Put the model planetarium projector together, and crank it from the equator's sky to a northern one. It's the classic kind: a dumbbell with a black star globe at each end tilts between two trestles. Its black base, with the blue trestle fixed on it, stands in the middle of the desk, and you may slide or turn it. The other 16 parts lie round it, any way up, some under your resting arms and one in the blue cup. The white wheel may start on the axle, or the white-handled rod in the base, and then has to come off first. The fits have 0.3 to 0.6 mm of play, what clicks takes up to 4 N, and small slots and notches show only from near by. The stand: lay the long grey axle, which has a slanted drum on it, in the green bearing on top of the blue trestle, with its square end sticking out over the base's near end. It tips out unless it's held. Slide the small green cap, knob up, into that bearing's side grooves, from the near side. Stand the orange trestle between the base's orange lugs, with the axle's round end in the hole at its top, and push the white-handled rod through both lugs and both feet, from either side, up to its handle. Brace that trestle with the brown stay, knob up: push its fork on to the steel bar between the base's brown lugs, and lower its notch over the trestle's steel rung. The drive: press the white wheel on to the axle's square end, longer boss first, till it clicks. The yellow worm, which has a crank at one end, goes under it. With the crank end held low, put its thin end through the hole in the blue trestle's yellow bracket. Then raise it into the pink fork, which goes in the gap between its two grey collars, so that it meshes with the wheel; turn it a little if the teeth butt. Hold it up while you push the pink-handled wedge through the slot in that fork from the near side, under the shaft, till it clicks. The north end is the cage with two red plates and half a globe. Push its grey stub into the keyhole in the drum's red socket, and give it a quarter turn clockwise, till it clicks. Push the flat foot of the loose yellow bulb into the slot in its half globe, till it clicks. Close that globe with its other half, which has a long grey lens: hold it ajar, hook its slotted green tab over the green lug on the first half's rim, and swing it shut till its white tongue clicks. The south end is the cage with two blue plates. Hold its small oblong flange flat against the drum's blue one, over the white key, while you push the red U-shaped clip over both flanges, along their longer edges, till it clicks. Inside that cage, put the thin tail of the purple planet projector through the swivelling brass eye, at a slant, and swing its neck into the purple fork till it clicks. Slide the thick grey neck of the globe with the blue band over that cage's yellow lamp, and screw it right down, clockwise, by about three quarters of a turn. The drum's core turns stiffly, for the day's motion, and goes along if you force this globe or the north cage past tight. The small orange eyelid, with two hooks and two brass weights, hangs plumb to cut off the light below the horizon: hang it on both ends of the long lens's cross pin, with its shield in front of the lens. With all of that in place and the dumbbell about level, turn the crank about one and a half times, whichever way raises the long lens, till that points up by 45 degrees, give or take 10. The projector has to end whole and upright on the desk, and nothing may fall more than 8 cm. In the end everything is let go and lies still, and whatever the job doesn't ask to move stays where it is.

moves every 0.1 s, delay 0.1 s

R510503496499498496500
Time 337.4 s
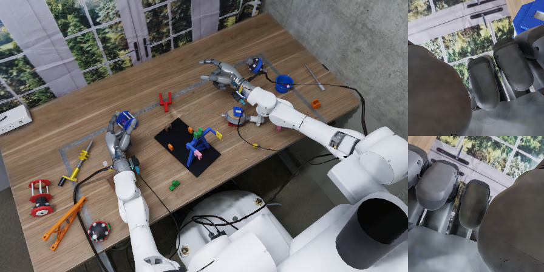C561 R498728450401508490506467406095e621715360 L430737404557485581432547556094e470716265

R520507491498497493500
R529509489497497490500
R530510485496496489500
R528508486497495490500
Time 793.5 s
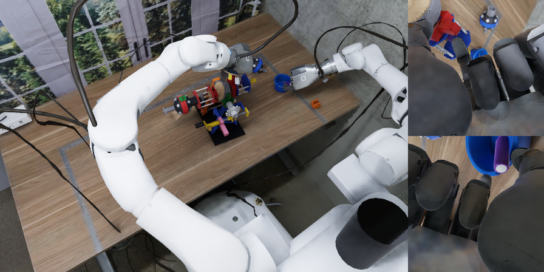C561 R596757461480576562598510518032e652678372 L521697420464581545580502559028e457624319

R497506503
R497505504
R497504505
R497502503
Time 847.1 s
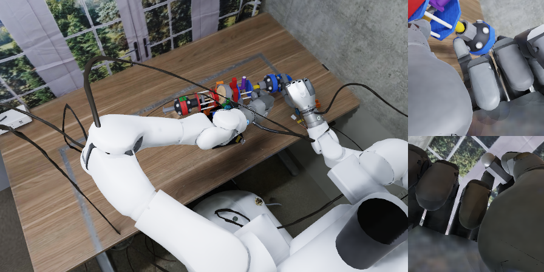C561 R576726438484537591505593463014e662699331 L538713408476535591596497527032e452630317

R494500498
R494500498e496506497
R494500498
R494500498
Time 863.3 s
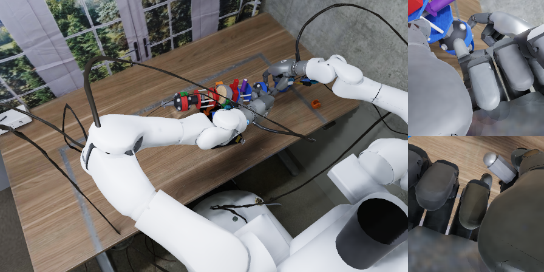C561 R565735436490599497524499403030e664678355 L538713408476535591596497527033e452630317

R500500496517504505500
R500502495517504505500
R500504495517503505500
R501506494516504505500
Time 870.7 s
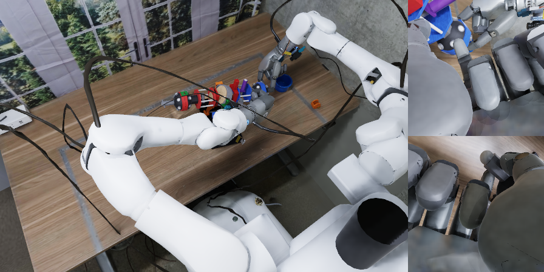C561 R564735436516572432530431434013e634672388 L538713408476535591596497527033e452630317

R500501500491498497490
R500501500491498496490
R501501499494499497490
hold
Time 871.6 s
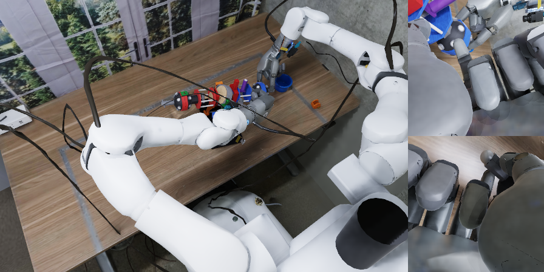C561 R564735436520562424529422444013e627663395 L538713408476535591596497527033e452630317

R500501499500500500515
R498499501
R498499502
R499499502
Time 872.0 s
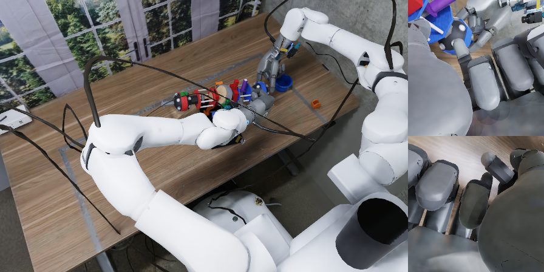C561 R565735435521561424529422445028e627663395 L538713408476535591596497527033e452630316

R499499502
R499499501
R499499501
R498498501
R499498502
R499498502
R499498502
R499498502
R499498502
R499498502
R499499502
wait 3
R501497502504501501500 L499489496
R504495503508501502500 L498477491502499499500
R506493502511501502500 L492469488505498499500
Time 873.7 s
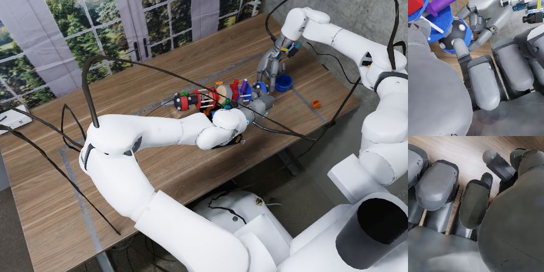C561 R566734437519566428529426440028e631661393 L538710407475534591596497527033e451628314

R506494501512501502500 L486469485506497498500
R505494500512501502500 L483473485505497498500
R506495500512501503500 L476482485506497498500
R507495500512500503500 L469488485508496498500
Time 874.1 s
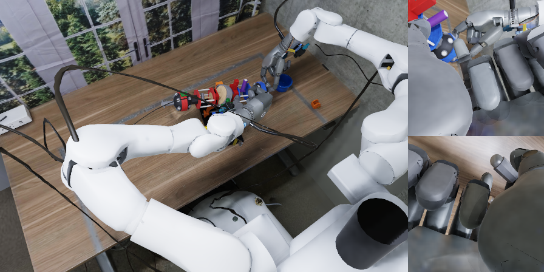C561 R568732438515577438529437428028e641658388 L533700402473527592595492530033e446625305

R508495500511500502500 L465495484506495497500e478516461
R509497499512501502505 L466498485506495496500e480520460
R512498499512501502505 L465500486507495496500
R513498499512501502500 L465503485506495496500
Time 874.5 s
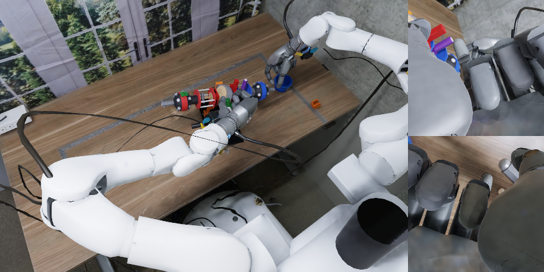C561 R571730439511587452530451418031e650655380 L520695397469517594593485533033e438630291

R517498501514502503500e524520465 L464505485506495496500
R524498501517502504500e530526457 L464505486506495497500
R529499500518503504500e532543450 L464506487506495497500
R540500500520504505500e535554440 L463507487507495496500
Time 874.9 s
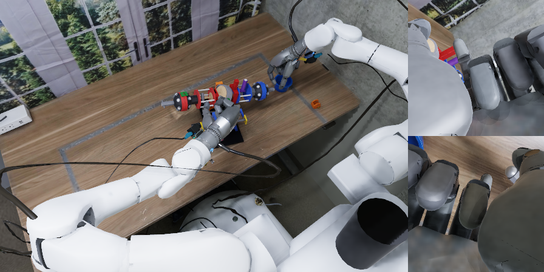C561 R573732439509593464532463413032e657665370 L504695392464507593590477536033e434639274

R552500502521505505500e536556432 L462509487507494496500e500524464
R561501503520507504500e534547430 L462512487506494496500
R561504502517507502506e527533435 L465513488506495496500
R547507498512504501506 L465516488506495497500
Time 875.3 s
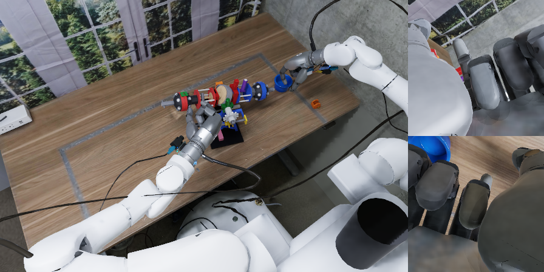C561 R588733439503599484529484406033e664679353 L492696388459499591587469539033e434646263

R535508496510501502500 L465517488506495497500
R521506497506501501500 L478513492503497498500
R521507496504500501500 L479515493503497499500e500506506
R526508496505500501500 L475515491506497498500e499511510
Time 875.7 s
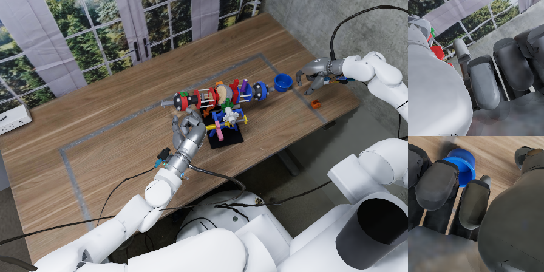C561 R600736438501600497527497404037e669685337 L481701384454494589584463540033e435652259

R537515495504502501500 L470524489506496498500
R523509497 L481519493503497499500
R522509496 L483519494503497498500
R527511495 L479519492506497498500
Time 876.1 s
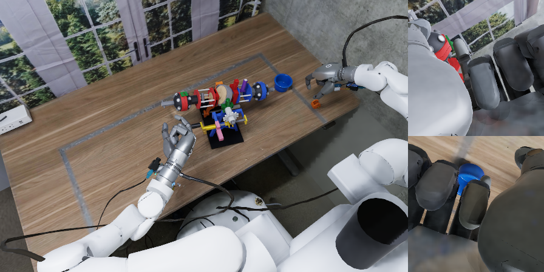C561 R611740436499600502526502404037e670687329 L472707381451488586581458541033e435657262

R535516494 L473526491505496498500
R523511496 L483519494502498499500
R518509496499500499506 L487516495502498499500
R518509495499499499506 L487514495504498499500
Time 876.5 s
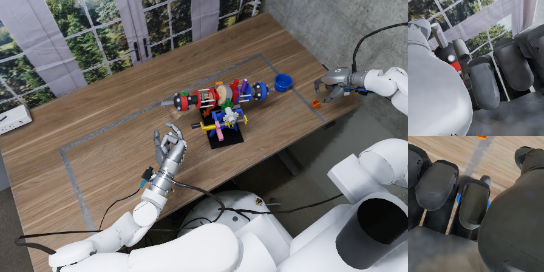C561 R621745434499600501527502404039e671686325 L464714378447483583578453540033e436665266

R520510496 L485516495503498499500
R516508497 L488514496502499499500
R512506497 L491510497502499499500e505517496
R510505497 L493508497e505516493
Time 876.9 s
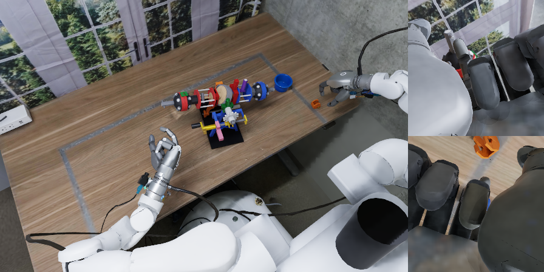C561 R627748433500600501527501404042e671686324 L460718377445481582577450540033e437671267

R509505497 L492506497502498499500
R508504498 L493505498
R507504498 L495506498
R507504498 L495505498502499500500
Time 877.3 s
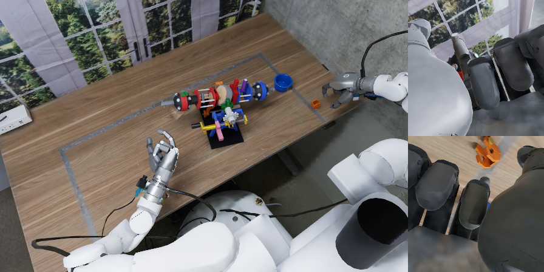C561 R630750432500600501527501404042e672686323 L457721376444480580576449540033e439676266

R507504498499500500500 L495505499e505512496
R505502498 L497503500e503508495
R501500499 L497501499
R499500500 L498500500
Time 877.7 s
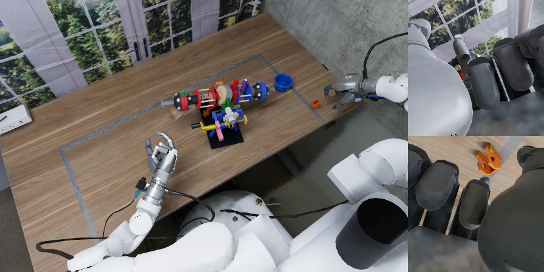C561 R632751432500600500527500404042e672685323 L456722375443479580575448540033e439678265

hold
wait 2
R494506505
R489512510
R485519515499501501500
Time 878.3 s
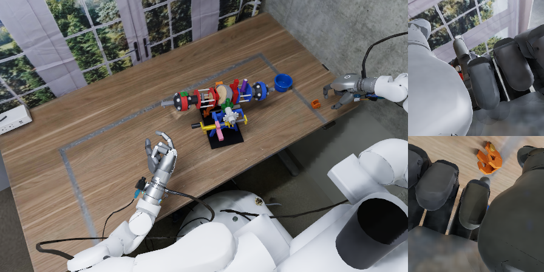C561 R631752433500600500527500404042e671686324 L456722375443479580575448540033e439678265

R483523516
R487518511
R490515508
R492515509
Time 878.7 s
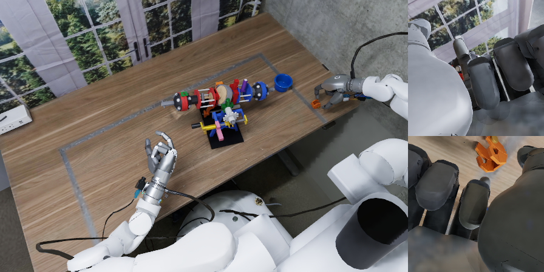C561 R625759438499600499526499403042e669688330 L456722375443479580575448540033e439678265

R494511506500500501500
R495510504
R496510504
R496507503
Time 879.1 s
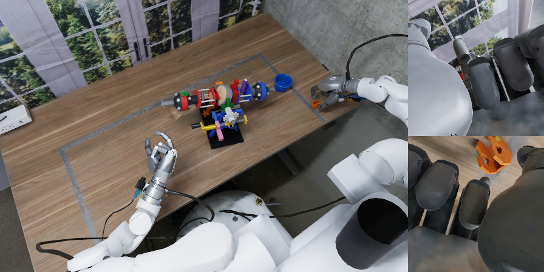C561 R623764441498600499526500403042e667690333 L456722375443479580575448540033e439678265

R498506502
R498507503
R498508502
R498507502
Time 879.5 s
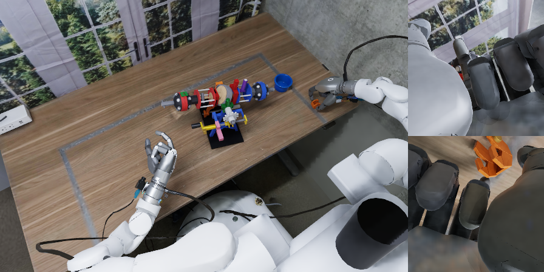C561 R622766441498600499526500403042e667691335 L456722375443479580575448540033e439678265

R499507501
R499508501
R500506501
R500502501500501500460
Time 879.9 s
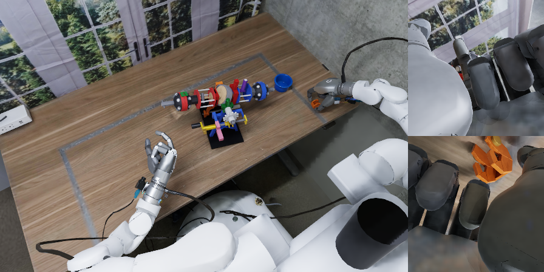C561 R622769442498600499526500403042e666692335 L456722375443479580575448540033e439678265

R500500501500501500460
R499500500500500500481
R499500500500500500481
R499500500500500500481
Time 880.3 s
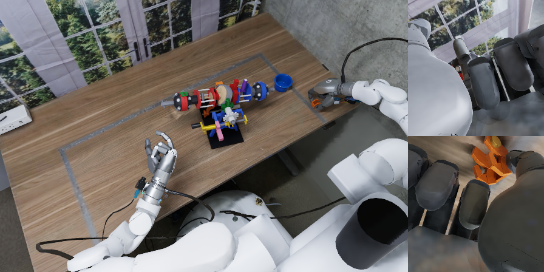C561 R622769442498600499525499403021e666692335 L456722375443479580575448540033e439678265

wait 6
R499493500
R499486500
R498474501
R498467500
R494462500
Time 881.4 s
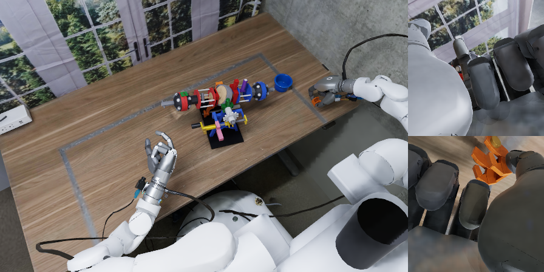C561 R621761442498600498525499403021e667690334 L456722375443479580575448540033e440678264

R492462499 Le502504492
R490463499 Le503505491
R494476499
R491478498
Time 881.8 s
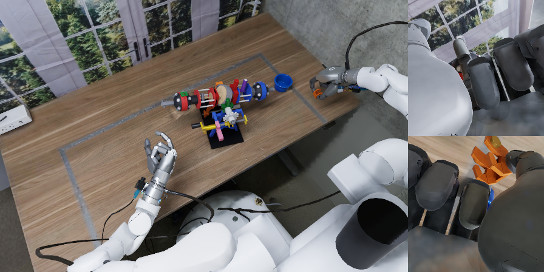C561 R618749441498600499525499403021e669688333 L455723375443479580576448540033e440679263

R487473496499500501490
R482466496
R489477499
R486479498 Le502504493
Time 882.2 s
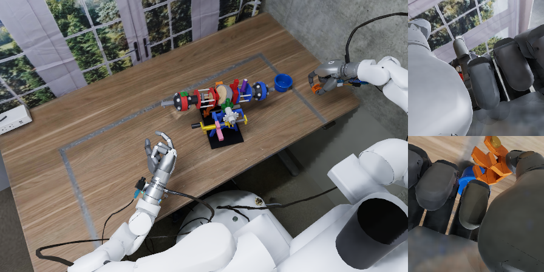C561 R612739440497600498525499403021e669687333 L456722375443479580575448540033e440679262

R482476495499500501490 Le503505492
R476469494
R485479498
R483481497
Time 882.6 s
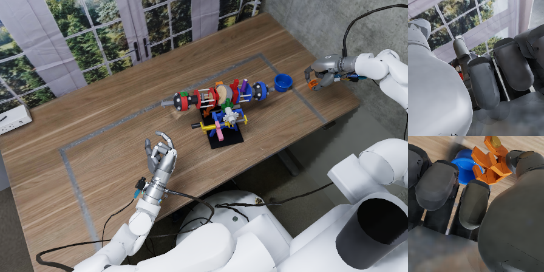C561 R606730438496600497525498403021e669686334 L456722375443479580575448540033e441680260

R478478495499500501490
R472472494e501491511
R483481497e501492507 Le502504494
R482484495 Le503504493
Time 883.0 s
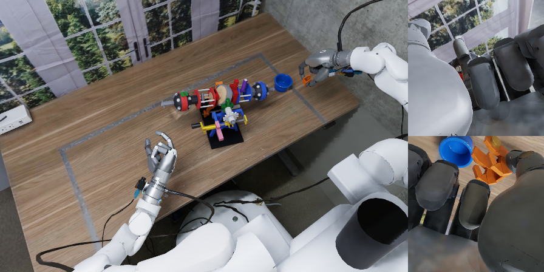C561 R597722436495600496525498403021e669684338 L456722375443479580576448540033e441681260

R477482493499500500490
R470476492
R481484495
R480486495500499501490
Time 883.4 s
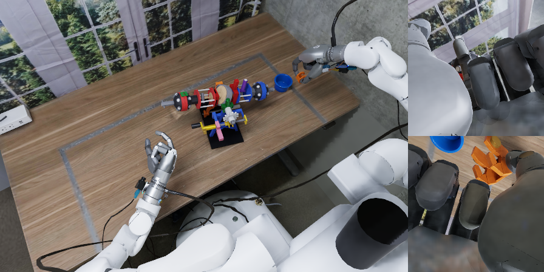C561 R589715434495600496525497403021e669681342 L456722375443479580575448540033e441681259

R475483493
R469478491499498501490
R480486494 Le503504494
R480488495 Le503505493
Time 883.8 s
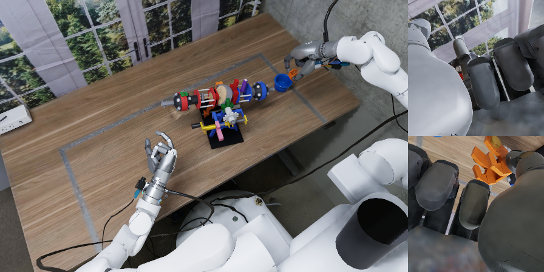C561 R579708431494600494526496404021e668678348 L456722375443479580576448540033e441682258

R474485493
R467481491500499501490
R480488494
R480489494
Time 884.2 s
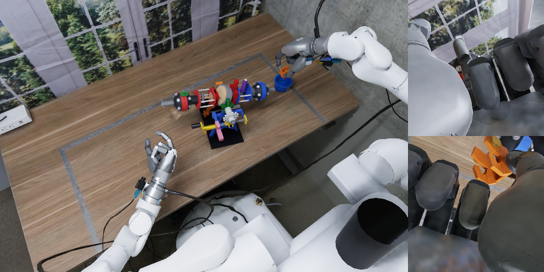C561 R569702429493600494527496404021e665672356 L456722375443479580575448540033e442683257

R473487493499500501490
R466483491
R480490495
R480491495 Le503504494
